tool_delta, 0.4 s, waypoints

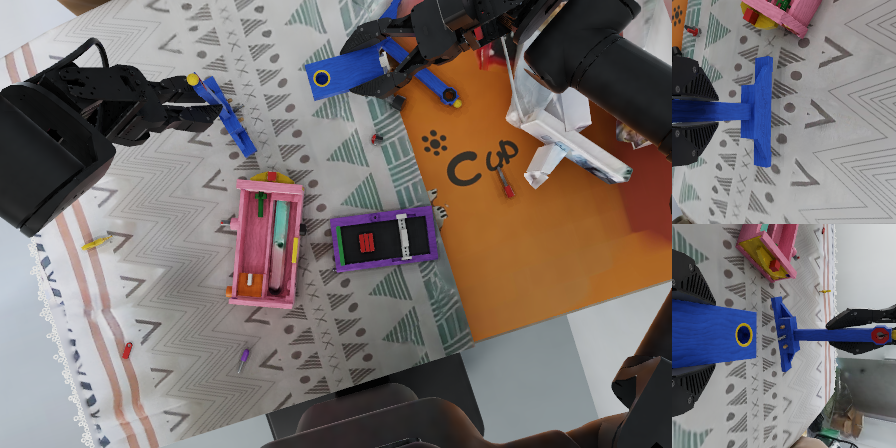R 33 718 244, -83 50 -23, -27 0 96, 56. L -188 667 178, 43 86 26, -52 1 86, 20. Camera 808, 1 100 -1, 100 -1 0

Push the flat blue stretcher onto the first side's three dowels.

R500500500500500500460 L498498516513500522480
